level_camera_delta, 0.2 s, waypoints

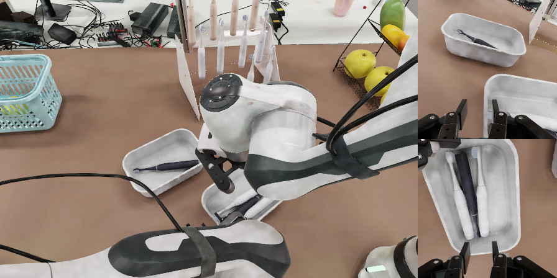R 119 612 346, 29 94 15, -51 1 86, 32. L 9 681 235, -36 60 71, 77 -25 59, 39. Camera 769, 0 80 59, 100 0 0

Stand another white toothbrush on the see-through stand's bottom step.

R509513504502499500501 L509516504501500500499
